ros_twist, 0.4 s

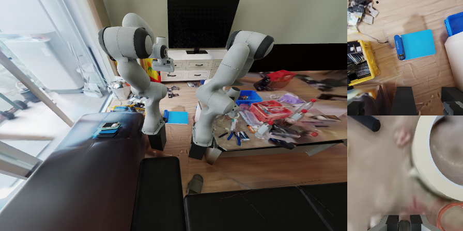R 251 -407 13, 0 0 -100, -67 -74 0, 11. L 325 215 307, -3 -1 -100, 1 -100 0, 78. Camera -597 -104 760, 68 16 -72, 24 -97 0

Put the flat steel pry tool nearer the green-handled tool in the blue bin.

right_twist: {linear: {x: 0.057, y: -0.041, z: 0.172}, angular: {x: 0.01, y: 0.00, z: 0.06}}
right_gripper: {position: 0.000}
left_twist: {linear: {x: 0.000, y: 0.000, z: 0.000}, angular: {x: 0.00, y: 0.00, z: 0.00}}
left_gripper: {position: 0.078}
